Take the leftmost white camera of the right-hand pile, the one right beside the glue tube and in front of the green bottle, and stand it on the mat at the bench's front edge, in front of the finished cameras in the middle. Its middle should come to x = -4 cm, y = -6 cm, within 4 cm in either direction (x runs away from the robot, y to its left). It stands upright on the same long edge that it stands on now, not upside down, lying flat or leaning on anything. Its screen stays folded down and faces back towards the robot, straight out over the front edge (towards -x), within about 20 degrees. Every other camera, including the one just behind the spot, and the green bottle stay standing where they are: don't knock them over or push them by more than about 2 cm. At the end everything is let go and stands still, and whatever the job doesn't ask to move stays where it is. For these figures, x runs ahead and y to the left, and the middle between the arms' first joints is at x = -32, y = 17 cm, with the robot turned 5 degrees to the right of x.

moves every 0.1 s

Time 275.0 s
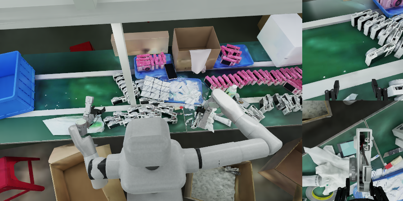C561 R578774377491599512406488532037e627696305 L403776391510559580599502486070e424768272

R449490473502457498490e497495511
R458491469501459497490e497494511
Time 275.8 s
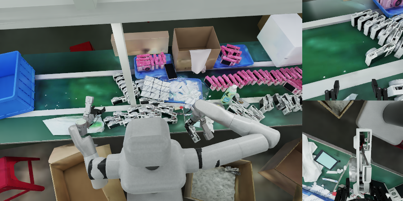C561 R559771354495600502414497449037e626692310 L403776391510559580599502486070e424768272

R499498497500496499490e500498501
hold
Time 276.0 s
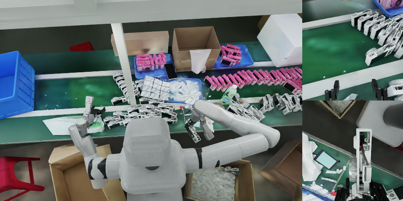C561 R559770354496600502416498446037e626691310 L403776391510559580599502486070e424768272

hold
hold
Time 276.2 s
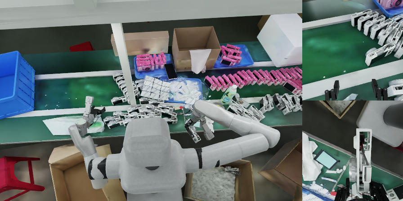C561 R559770354496600502416498446037e626691310 L403776391510559580599502486070e424768272

hold
R498501500e500500501
R494502503501498501490e498499505
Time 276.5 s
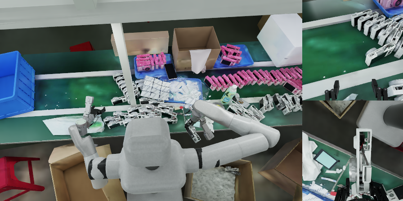C561 R558770354496600502416497445037e625691311 L403776391510559580599502486070e424768272

R488504506502496502490e496498511
R483505509502494502490e494497517
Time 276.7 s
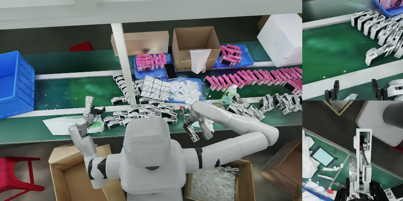C561 R556771355494600503419497442037e625691313 L403776391510559580599502486070e424768272

R479506511503492502490e491496522
R475508512504490502490e488495525
